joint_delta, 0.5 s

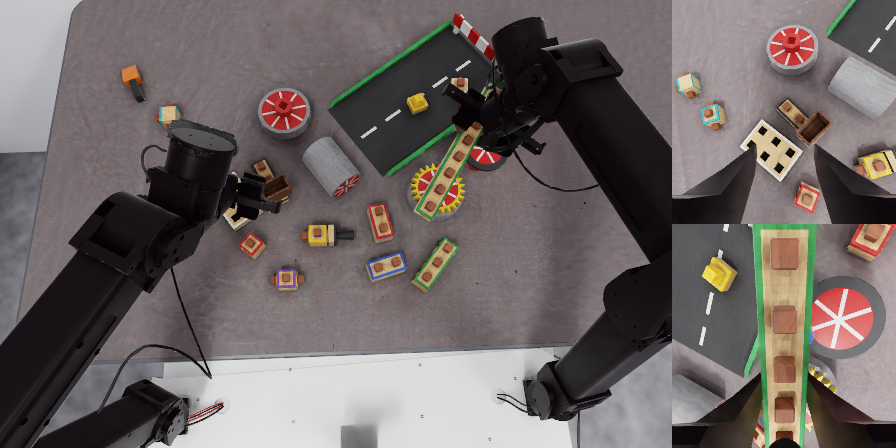R joints 11 110 99 -64 -6 44, 413 -204 133, 22 15 -96, -52 -82 -25, 31. L joints -28 77 68 -44 -13 -4, 332 170 193, 61 -10 -79, -30 -95 -11, 43. Camera 76 32 765, 30 -1 -95, -5 -100 0

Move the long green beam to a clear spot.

R363418330508537352469 L642353363558615538501
